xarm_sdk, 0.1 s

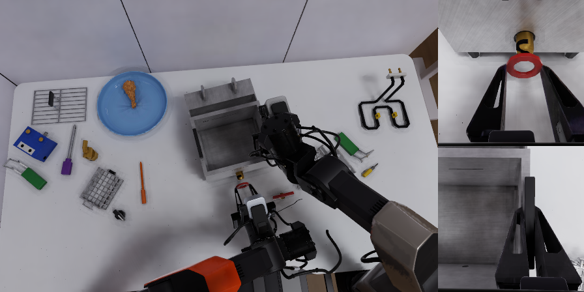R 400 -116 147, 71 12 -70, 17 -99 0, 8. L 265 -52 59, 89 17 -43, 18 -98 -1, 32. Camera 168 20 837, 27 -3 -96, -10 -100 0
right.set_servo_cartesian([399.7, -116.3, 147.2, 179.7, -45.7, 9.7])
right.set_gripper_position(74)
left.set_servo_cartesian([264.8, -52.2, 59.4, -179.0, -64.7, 9.7])
left.set_gripper_position(290)

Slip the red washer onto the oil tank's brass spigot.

right.set_servo_cartesian([395.6, -115.4, 143.0, 179.6, -45.7, 10.0])
right.set_gripper_position(0)
left.set_servo_cartesian([264.9, -52.2, 59.5, -179.0, -64.7, 9.8])
left.set_gripper_position(0)
